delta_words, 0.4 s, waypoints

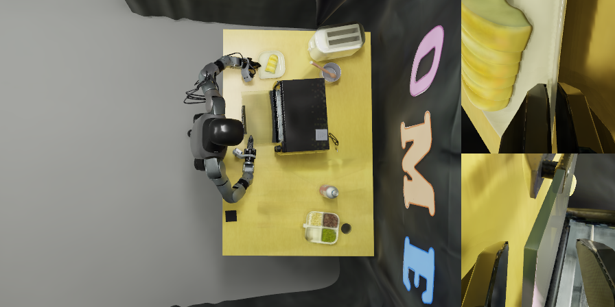R 152 1945 109, 8 26 96, 3 -96 26, 35. L 197 1972 497, 79 61 5, -61 79 -6, 4. Camera 1988, 2 100 2, 100 -2 0

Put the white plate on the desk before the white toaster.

R tipaway 0 close 1 L left 6 down 3 away 4 ccw 1 tipleft 2 close 4
